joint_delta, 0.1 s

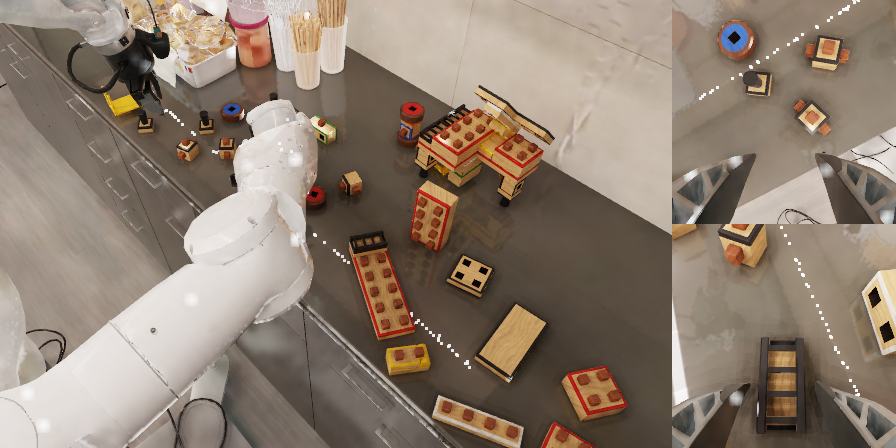R joints 5 -95 -31 -51 90 35 26, 523 179 27, 15 47 -87, 95 -31 0, 45. L joints -66 -46 92 -94 -100 41 -25, 450 409 130, 26 1 -97, -46 -88 -13, 43. Camera 133 -458 807, 42 46 -78, 74 -67 0

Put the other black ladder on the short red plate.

R491492496514496495503495 L500500500500500500500501
